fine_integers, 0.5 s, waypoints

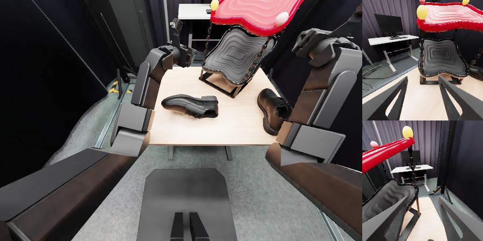R 665 -449 287, 97 -24 -2, -24 -97 -6, 64. L 717 -15 220, 71 -69 -15, -70 -72 2, 64. Base. Camera 218 27 449, 51 0 -86, -1 -100 0
66501,-44884,28720,21250,-3250,21062,6391,71706,-1500,22018,19217,-7614,16321,6415,0,0,0

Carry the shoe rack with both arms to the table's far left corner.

66509,-44867,28729,21236,-3247,21083,6510,71696,-1515,22044,19216,-7609,16345,6508,1414,343,19
